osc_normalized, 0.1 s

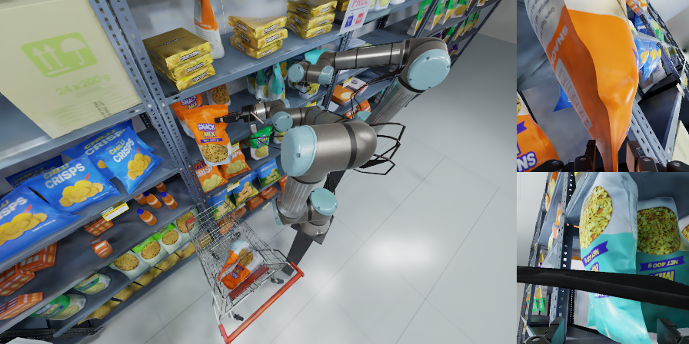R 393 -366 252, 12 -94 -31, 99 12 0, 87. L 558 263 234, 75 66 -9, -54 68 49, 33. Camera 5 788 844, 32 -50 -81, -84 -54 0

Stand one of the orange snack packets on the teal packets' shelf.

[0.000, 0.000, 0.000, 0.000, 0.000, 0.000, -0.99, 0.045, -0.039, 0.009, 0.050, 0.001, 0.005, 1.00]
